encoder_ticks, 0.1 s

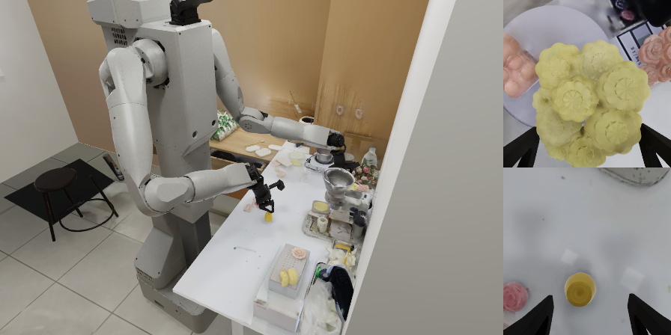R joints -39 -28 91 97 -82 -34 -45, 402 90 97, 34 28 -90, 64 -77 0, 60. L joints 12 19 10 -66 -33 41 55, 618 458 96, 39 -15 -91, -37 -93 -1, 79. Torso joints -100. Base. Camera 890 -838 1026, -44 70 -56, 85 53 0
1608,1733,3086,3154,1120,1665,1532,60,2190,2268,2164,1293,1675,2514,2670,79,-100,0,0,2048

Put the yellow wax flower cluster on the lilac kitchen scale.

1615,1736,3091,3147,1122,1665,1538,61,2197,2255,2177,1300,1657,2505,2676,39,-100,0,0,2048
